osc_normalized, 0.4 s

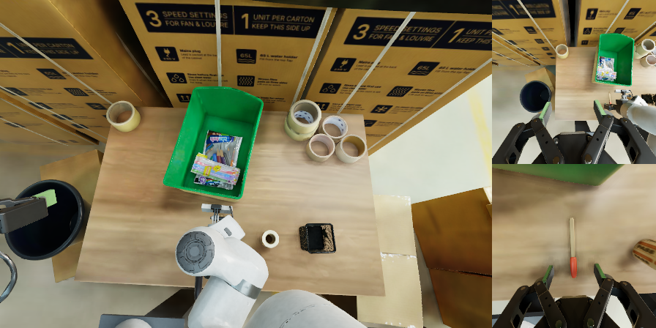R 274 82 15, 0 -1 -100, 0 -100 1, 82. L 350 366 400, 49 2 -87, 3 -100 0, 86. Camera 293 -1 796, 31 1 -95, 5 -100 0

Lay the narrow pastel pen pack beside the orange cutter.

[0.074, 0.006, 0.505, 0.014, -0.007, 0.102, -0.92, 0.000, 0.000, 0.000, 0.000, 0.000, 0.000, -1.00]
